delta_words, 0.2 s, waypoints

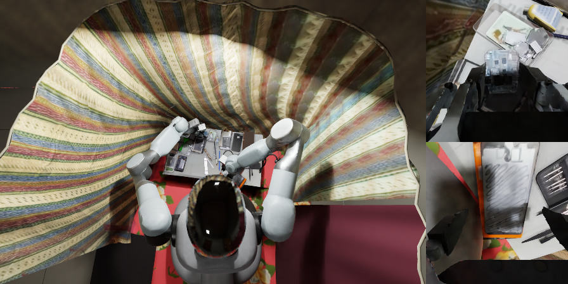R 124 1275 196, 6 100 -5, 60 0 80, 92. L -71 1308 502, 46 88 13, 27 0 -96, 44. Camera 1335, -1 95 32, 100 1 0

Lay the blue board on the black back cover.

R right 0 open 1 L left 1 down 1 near 1 close 12
